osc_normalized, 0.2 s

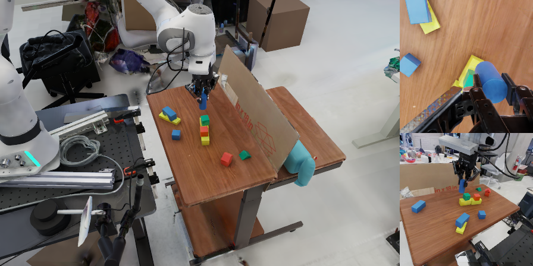R 596 59 129, 3 2 -100, 95 32 3, 30. Camera 346 -739 837, 19 65 -73, 96 -29 -1

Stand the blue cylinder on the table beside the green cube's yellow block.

[0.032, 0.118, -0.104, -0.002, 0.003, 0.033, 1.00]
